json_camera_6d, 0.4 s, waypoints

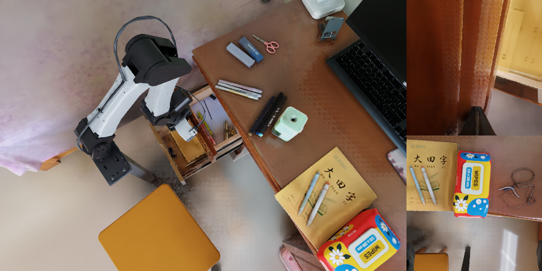R 318 305 390, 41 -7 91, 62 75 -22, 98. L -71 -71 1019, 32 0 95, -73 64 25, 0. Camera 786, 0 -26 -96
{"right": {"position": [0.318, 0.305, 0.390], "rotation": [0.669, -0.655, -0.352, 0.623, 0.752, -0.216], "gripper": 0.098}, "left": {"position": [-0.071, -0.071, 1.019], "rotation": [0.605, 0.770, -0.203, -0.729, 0.638, 0.248], "gripper": 0.000}}

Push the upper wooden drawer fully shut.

{"right": {"position": [0.318, 0.304, 0.389], "rotation": [0.668, -0.655, -0.353, 0.623, 0.752, -0.216], "gripper": 0.098}, "left": {"position": [0.004, -0.113, 1.026], "rotation": [0.593, 0.777, -0.210, -0.602, 0.601, 0.525], "gripper": 0.000}}
